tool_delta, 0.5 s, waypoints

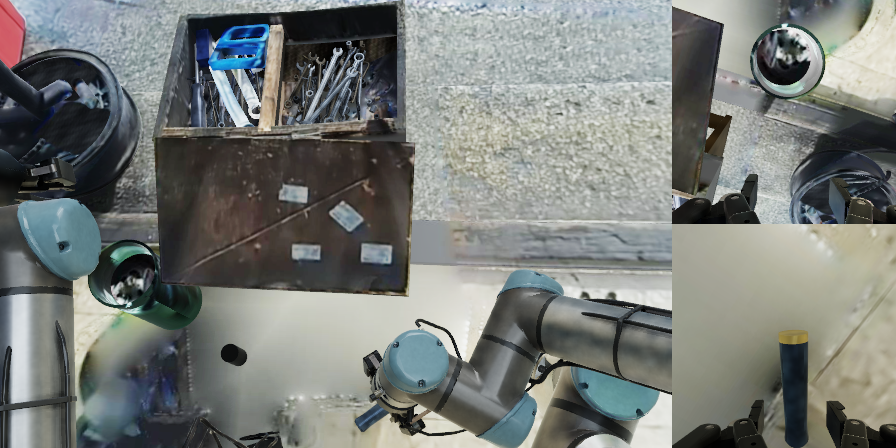R -38 999 59, -16 98 -11, 52 0 -85, 55. L -498 656 332, -8 94 33, -98 0 -21, 61. Camera 1064, -12 93 36, 99 13 0

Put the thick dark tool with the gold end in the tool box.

R502502546500500500499 L500500500500500500501
